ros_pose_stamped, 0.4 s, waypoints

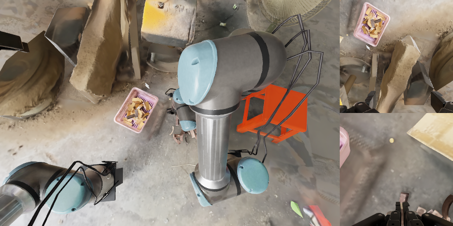R 352 -107 -358, 2 -2 -100, 4 -100 2, 6. L 375 366 239, 50 -2 -87, 0 100 -2, 88. Camera 80 -1 566, 29 -7 -96, -9 -100 4
right_pose: {position: {x: 0.3523, y: -0.1071, z: -0.3578}, orientation: {x: 1.000, y: 0.023, z: 0.011, w: 0.008}}
right_gripper: {position: 0.0062}
left_pose: {position: {x: 0.3752, y: 0.3659, z: 0.2390}, orientation: {x: 0.000, y: 0.966, z: -0.008, w: 0.257}}
left_gripper: {position: 0.0876}

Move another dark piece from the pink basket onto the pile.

right_pose: {position: {x: 0.2823, y: -0.1690, z: -0.3406}, orientation: {x: 0.998, y: 0.057, z: -0.003, w: 0.000}}
right_gripper: {position: 0.0000}
